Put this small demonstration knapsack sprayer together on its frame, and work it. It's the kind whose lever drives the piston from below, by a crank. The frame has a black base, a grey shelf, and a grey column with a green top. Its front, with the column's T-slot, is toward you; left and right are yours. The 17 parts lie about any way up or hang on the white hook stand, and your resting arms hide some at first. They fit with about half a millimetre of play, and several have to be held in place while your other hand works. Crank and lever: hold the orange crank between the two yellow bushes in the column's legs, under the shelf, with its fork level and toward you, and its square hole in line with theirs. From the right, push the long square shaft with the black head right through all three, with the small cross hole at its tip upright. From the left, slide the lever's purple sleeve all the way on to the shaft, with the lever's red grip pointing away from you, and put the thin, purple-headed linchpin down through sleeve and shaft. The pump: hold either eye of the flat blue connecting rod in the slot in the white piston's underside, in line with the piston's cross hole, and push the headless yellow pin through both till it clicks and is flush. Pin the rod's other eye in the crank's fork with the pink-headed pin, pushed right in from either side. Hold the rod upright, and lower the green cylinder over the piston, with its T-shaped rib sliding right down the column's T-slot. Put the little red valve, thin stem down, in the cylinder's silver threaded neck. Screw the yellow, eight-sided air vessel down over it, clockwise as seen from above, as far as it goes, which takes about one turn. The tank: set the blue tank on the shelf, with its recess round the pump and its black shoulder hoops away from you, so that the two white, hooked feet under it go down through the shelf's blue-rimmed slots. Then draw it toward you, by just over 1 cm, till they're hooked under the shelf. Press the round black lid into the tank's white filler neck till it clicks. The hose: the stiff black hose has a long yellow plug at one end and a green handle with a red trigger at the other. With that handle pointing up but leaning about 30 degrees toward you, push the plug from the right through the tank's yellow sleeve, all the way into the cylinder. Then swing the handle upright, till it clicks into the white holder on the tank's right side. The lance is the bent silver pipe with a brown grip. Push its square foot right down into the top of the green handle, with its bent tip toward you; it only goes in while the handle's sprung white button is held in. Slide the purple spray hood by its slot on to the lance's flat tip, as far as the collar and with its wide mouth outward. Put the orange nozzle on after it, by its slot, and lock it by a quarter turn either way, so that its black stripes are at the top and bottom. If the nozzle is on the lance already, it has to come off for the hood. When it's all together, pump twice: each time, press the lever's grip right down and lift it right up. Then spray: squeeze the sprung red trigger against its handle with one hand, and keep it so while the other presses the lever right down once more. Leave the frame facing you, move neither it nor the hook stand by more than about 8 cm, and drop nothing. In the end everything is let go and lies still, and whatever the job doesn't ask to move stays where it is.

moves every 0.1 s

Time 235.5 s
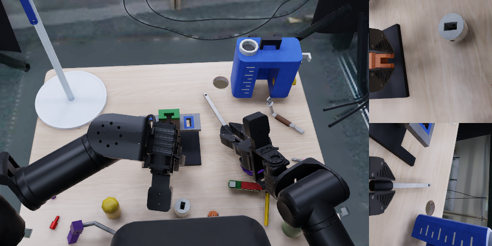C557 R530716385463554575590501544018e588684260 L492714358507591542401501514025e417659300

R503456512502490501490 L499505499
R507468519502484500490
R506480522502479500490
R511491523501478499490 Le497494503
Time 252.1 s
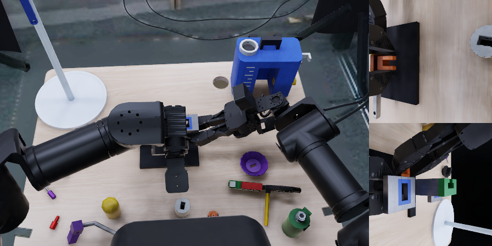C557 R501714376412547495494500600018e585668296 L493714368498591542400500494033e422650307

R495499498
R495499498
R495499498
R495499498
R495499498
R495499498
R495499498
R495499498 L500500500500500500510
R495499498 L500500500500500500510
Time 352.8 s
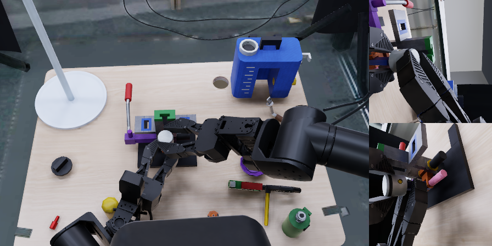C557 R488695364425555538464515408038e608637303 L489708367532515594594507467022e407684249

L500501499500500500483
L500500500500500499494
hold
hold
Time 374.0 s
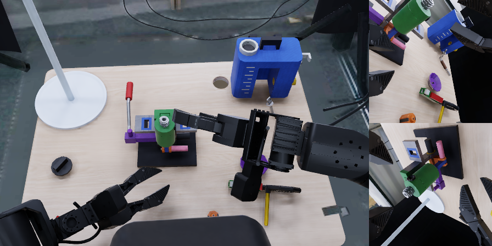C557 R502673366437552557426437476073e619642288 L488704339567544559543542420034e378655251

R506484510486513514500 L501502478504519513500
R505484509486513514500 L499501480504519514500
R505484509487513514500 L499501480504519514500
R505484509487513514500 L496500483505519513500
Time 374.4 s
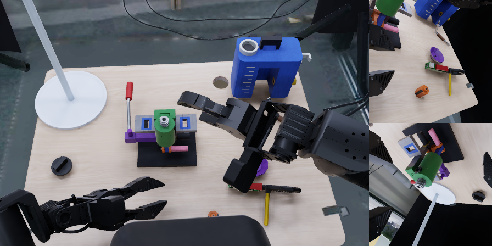C557 R504669369437553558438422504073e619643286 L488704331572555543510553416034e376649253

R505484508486512513500 L494502483504519513500
R505483508486512514500 L489503485504519513500
R505483509486513514500 L487502487504519513500
R505484508486513514500 L482503490504518514500
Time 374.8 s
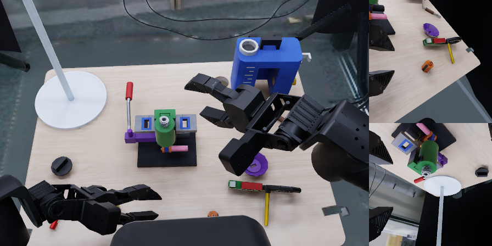C557 R506665372438554557454416529073e619645285 L485705325571565528480556420034e375646255

R504483508487512514500 L480502492505518514500
R504483508487513514500 L475502493505519513500
R505483508486513514500 L472502494504519513500
R504484507486512514500 L467503498504518514500
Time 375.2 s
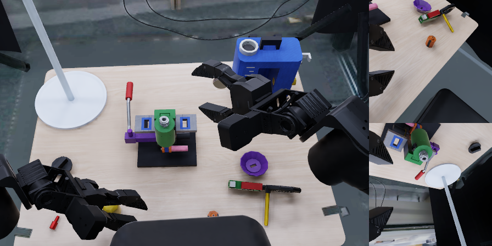C557 R508660374437554557478418554073e617648286 L476705320563577513448554434034e374643258

R506484508486512514500e488516503 L465502500505518514500
R506488505486511515500 L463502501505518513500
R507490504485511516500 L462502501505518513500
R510496502484510515500 L462502502505518513500
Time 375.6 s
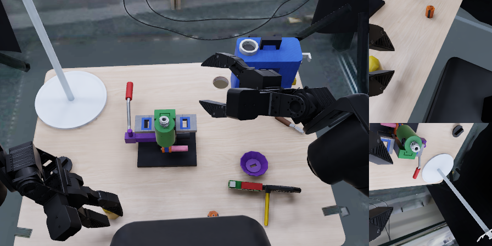C557 R511657376435554554507434574073e612655286 L459706319547588502420544459034e374642262

R511498500485509516500 L462501502504518513500e505504510
R514506496485508516500 L462502501504518513500e505505510
R516511494484507516500 L463502502505518513500
R519519491483505517500 L463502501505519513500
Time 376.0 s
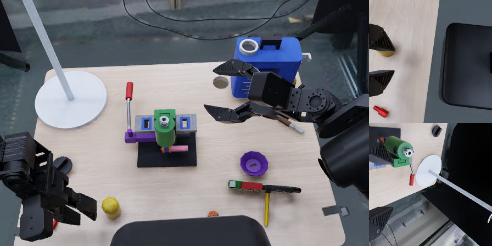C557 R516661373427550547526456586073e610662279 L444707318529596497405528486034e376643266

R521525489484503518500 L463501500504519513500
R523533485483502518500 L462502499504519513500
R525537483483502517500 L463502500504519513500
R525538483483502517500 L463502499504518513500
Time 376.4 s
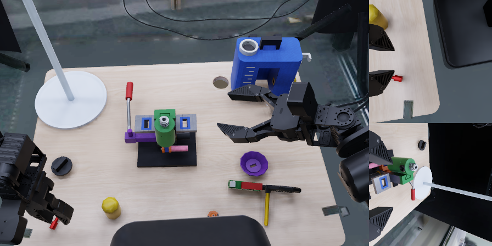C557 R523673366416540537534485593073e608671265 L429708317509600498402510515034e377642269

R525538483483501518500 L463502499505518513500
R517524491490501511500 L478501499503511508500
R509510500496502503500 L494500499500503503500e499493502
R502498502 Le499494502
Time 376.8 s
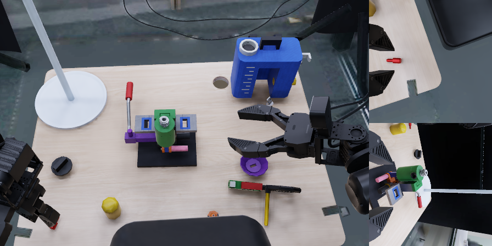C557 R528681362412534533535501594073e607674257 L421708317500600501404500528034e376640269

R501498502
R501498502
R501498502
R501498502
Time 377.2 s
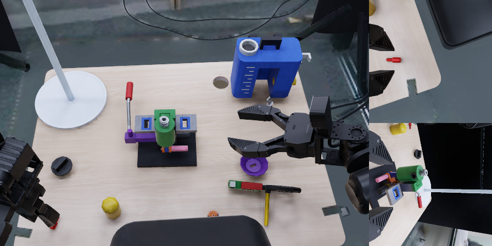C557 R528681362412534533535501594073e607674257 L421708317499600500404499528034e376639269

R501498502
R501498501
hold
hold
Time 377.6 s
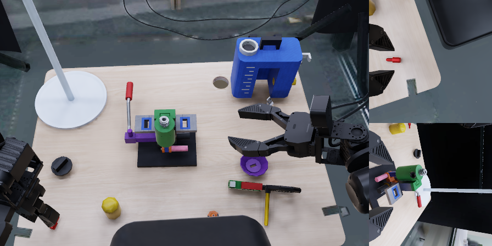C557 R528680362412534533535501594073e606674257 L421708317499600500404499528034e376640269

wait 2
L500514500500501500500
L501524500500502499500
L502523498
L501518499
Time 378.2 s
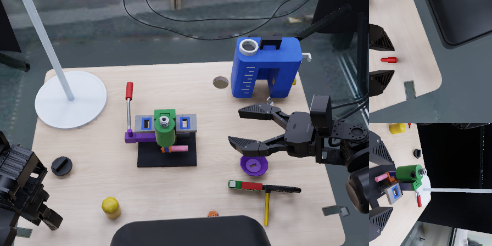C557 R528680363412534533536501593073e606674257 L421715317500600501405500530034e377642269

L501516499500501500500
L501514499
L501511499e501500501
L500509499e500498502
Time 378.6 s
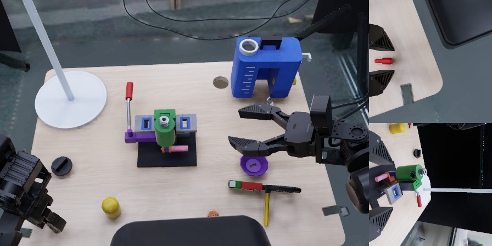C557 R528680363412534533536501593073e606674257 L422721317500600501405500531034e378644270

L499507500
L500507500
L501508500
L501508499
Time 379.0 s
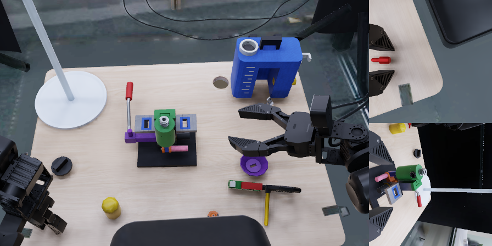C557 R528680363412534533536501593073e606674257 L421724317500600501405500531034e378645270

L501506499
L500503500500501500466
L500501500500501500466
L501500500500500500475
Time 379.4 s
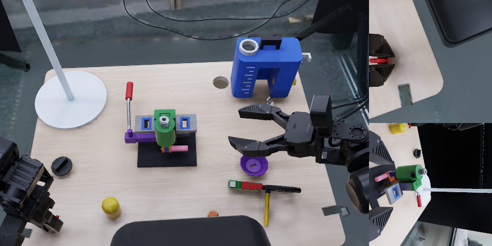C557 R528680363412534533536501593073e606674257 L421725317500600501405499531012e378645270

L501501499500500500489
L501501499500500500489
L500501499499500500489
hold
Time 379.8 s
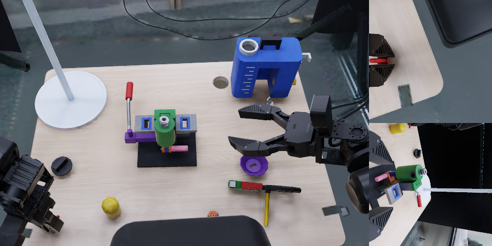C557 R528680363412534533536501593073e606674257 L421725317500600501405500531012e378645270

hold
hold
hold
L500485499
L500470499
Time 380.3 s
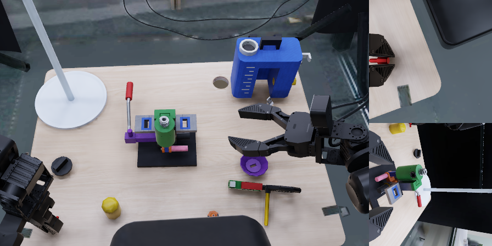C557 R528680363412534533536501593073e606674257 L422721316500600499405500531012e378644270

L505459502500498498490
L511458500498496497490
L527462496494491493490
L541467493491486489490
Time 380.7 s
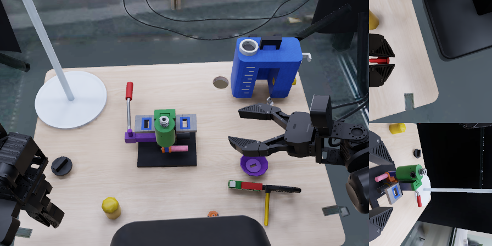C557 R528680363412534533536501593073e606674257 L428707315507600495403508524012e377639271

L546470492489485487490
L547471492489485487490
L547471491489484488490e500491504
L548471490489484487490e499491502
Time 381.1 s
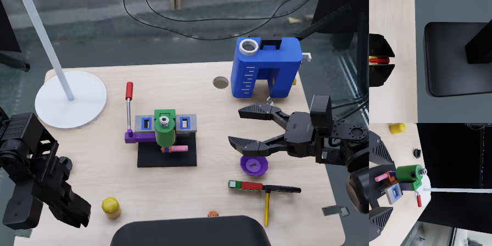C557 R528680363412534533536501593073e606674257 L448694312528594482404528497012e377637273

L546471491489485487490
L547471491488485487490
L547470491488485487490
L548470490489485487490
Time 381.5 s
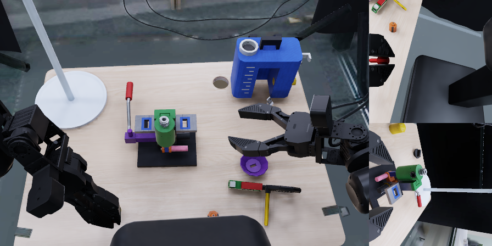C557 R528680363412534533536501593073e606674257 L469681308553581475417544467012e377636273

L545471492489484487490
L543473494489484487490
L535478501488485487490
L530481506488485487490
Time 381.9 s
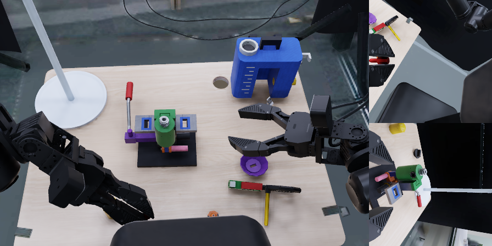C557 R528680363412534533536501593073e606674257 L484671307571567477434551444012e376636272

L522486517488484487490
L516488522488484487490
L509493530488483488490
L506496534488484488490
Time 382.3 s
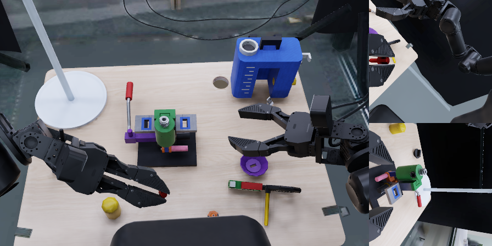C557 R528680363412534533536501593073e606674257 L492666318588546487463549421012e376638270

L501498539488484487490e504516497
L499499541487484487490e505519498
L498500543487483487490
L497501544488483487490
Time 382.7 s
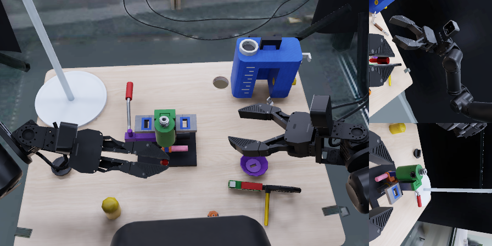C557 R528680363412534533536501593073e606674257 L492665335596527502492538408012e378644270

L497501544488483487490
L497501544488484487490
L497500543488484487490
L497500544488484486490
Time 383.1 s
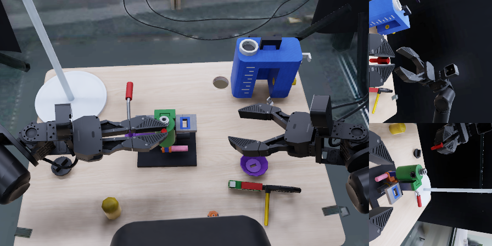C557 R528680363412534533536501593073e606674257 L491665350597512519516523404012e381649271

L497500543488484487490
L497501543488483487490
L497510530491488491490e514521500
L499522516495494495490e514522498
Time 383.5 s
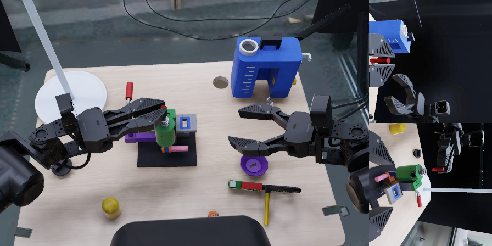C557 R528680363412534533536501593073e606674257 L490666366592500539539503408012e386657272

L498516508498497497490
L498505503
L499499501
hold
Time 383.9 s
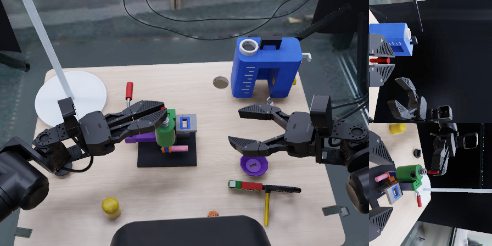C557 R528680363412534533536501593073e606674257 L489670368591499541541501409012e388660272

hold
L500501500499500501490
L500504499
L499504500
L499505500
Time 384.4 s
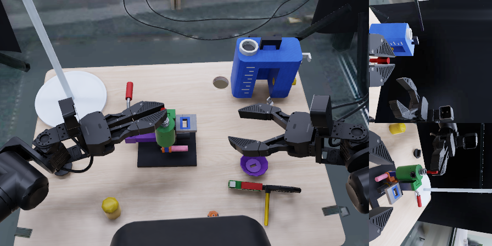C557 R528680363412534533536501593073e606674257 L489671368591500541541501409012e388660272

L500507500
L501508499
L500507500
L500508500
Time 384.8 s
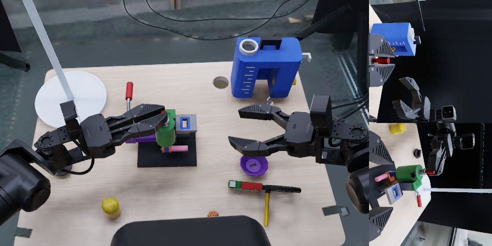C557 R528680363412534533536501593073e606674257 L489674368591500541541500409012e389661272

L500507500
L500507500
L500505500
L500502500
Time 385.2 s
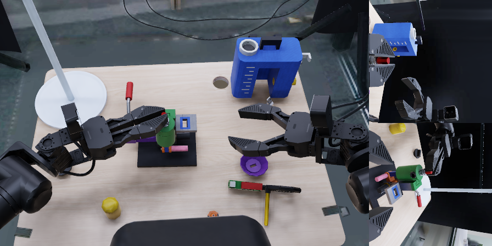C557 R528680363412534533536501593073e606674257 L489675368591500541541500409012e389662272

hold
hold
L500501500500500500514
L500501500500500500510
L500501500500500500508
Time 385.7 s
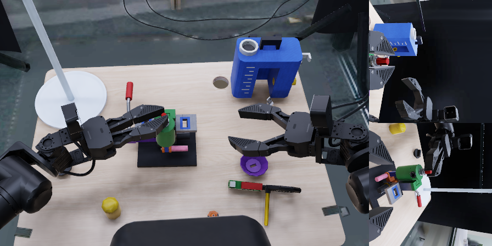C557 R528680363412534533536501593073e606674257 L489676368591500541541500409020e389662272

hold
hold
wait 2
L487500494
L474499489
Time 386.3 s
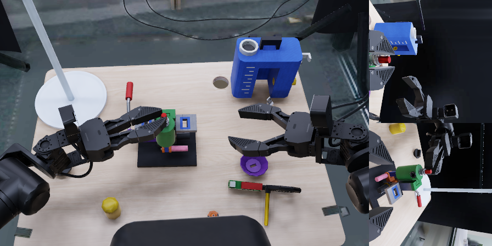C557 R528680363412534533536501593073e606674257 L488676367592500540540500408021e389662271

L475497480498493501539
L485494472497487502539
L501493462496484502531
L511492462496481503513
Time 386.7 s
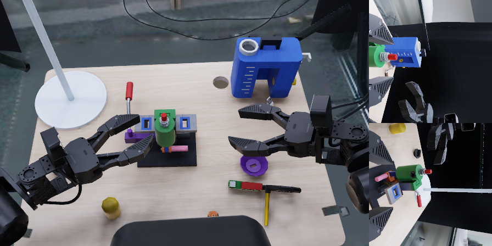C557 R528680363412534533536501593073e606674257 L481674357580505560560499420058e378652258

L515495458495480503500
L511498457494480502500
L501511457494480502500
L492521459494481502500
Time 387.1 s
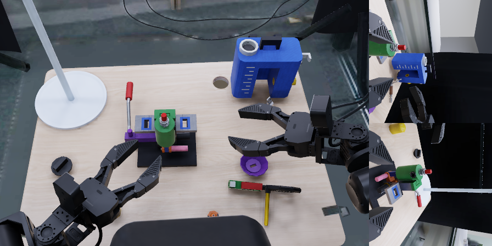C557 R528680363412534533536501593073e606674257 L481675342557512581582498443060e374646249

L481535465494483502500
L473541470495486502500
L468547473495486502500
L467547473495486503500e504509479
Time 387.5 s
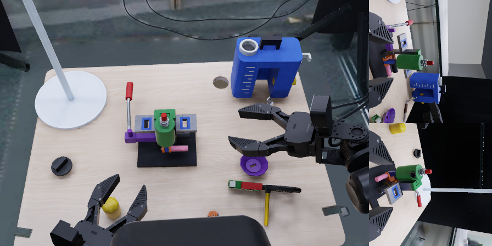C557 R528680363412534533536501593073e606674257 L471690330538517591592498462060e374648243

L468547473495486502500e505512479
L466545475495485502500
L467546475495486503500
L468545474496486503500
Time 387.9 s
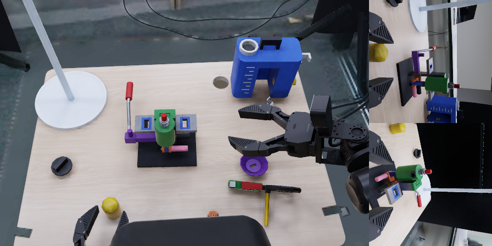C557 R528680363412534533536501593073e606674257 L459705321520522595598499479060e376653236

L481528483497492501500
L495512493
hold
hold
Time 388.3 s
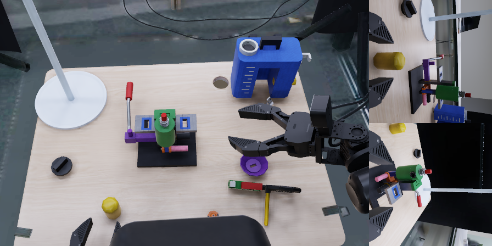C557 R528680363412534533536501593073e606674257 L455712317514525596599499486060e378655234

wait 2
L501505511500497501500
L503508519500495501500
L503506520501495500500
L501505517501497500500
